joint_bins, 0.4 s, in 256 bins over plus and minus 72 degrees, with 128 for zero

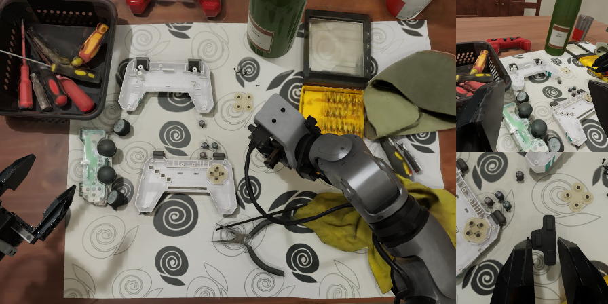R joints -60 -41 33 -1 50 66 22, 340 -40 56, 32 57 -75, 81 -57 -9, 20. L joints -9 31 58 -35 -18 66 -75, 252 242 162, 82 -55 -14, -53 -83 16, 69. Camera 163 5 812, 20 1 -98, 4 -100 0

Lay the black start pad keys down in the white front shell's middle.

143 127 106 129 139 99 148 46 90 121 107 150 111 135 135 168
